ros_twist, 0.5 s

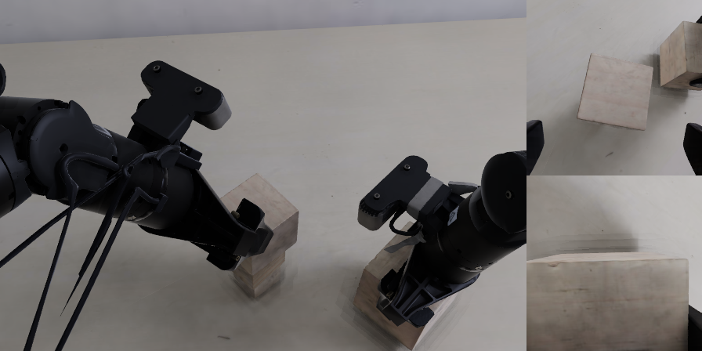R 290 -156 67, 16 21 -96, 70 -71 -4, 80. L 306 40 188, 30 -47 -83, -68 -72 16, 99. Camera -18 12 686, 59 -3 -81, -5 -100 0

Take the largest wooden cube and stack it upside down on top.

right_twist: {linear: {x: -0.035, y: 0.036, z: 0.098}, angular: {x: 0.37, y: 0.03, z: -0.18}}
right_gripper: {position: 0.038}
left_twist: {linear: {x: -0.023, y: 0.021, z: 0.027}, angular: {x: -0.19, y: 0.27, z: 0.28}}
left_gripper: {position: 0.100}
